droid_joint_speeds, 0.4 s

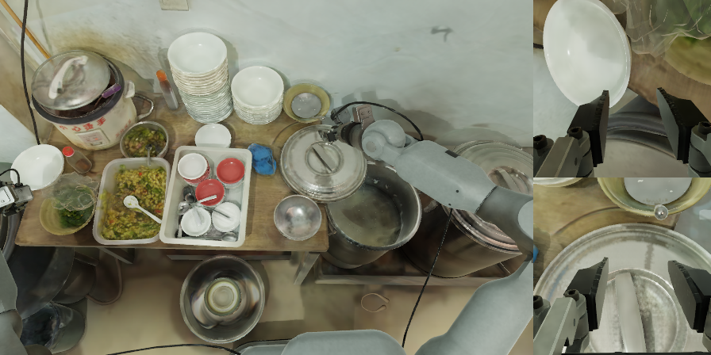R joints -130 -52 89 85 127 -31 20, 695 -118 161, 57 25 -78, 36 -93 -3, 46. L joints 0 -11 18 -51 10 -11 65, 510 792 151, 51 20 -84, -78 -31 -55, 34. Camera 103 88 1095, 42 -1 -91, -3 -100 0

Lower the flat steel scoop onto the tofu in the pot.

[0.07, -0.29, -0.08, -0.31, 0.47, -0.10, 0.29, 0.60, 0.00, 0.00, 0.00, 0.00, 0.00, 0.00, 0.00, 0.66]
